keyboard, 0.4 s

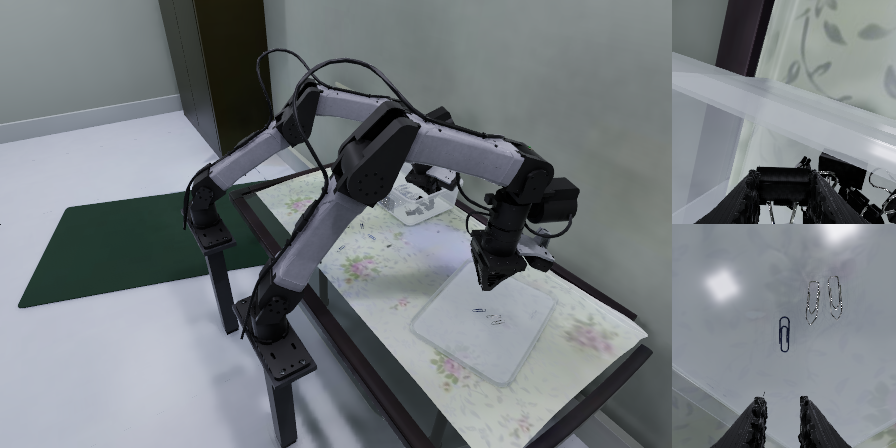R 287 545 553, -1 100 0, 6 0 -100, 17. L 269 578 933, 45 89 11, -61 39 -69, 24. Camera 631, 0 59 80, 100 0 0

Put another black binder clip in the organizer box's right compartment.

L> s1 x23
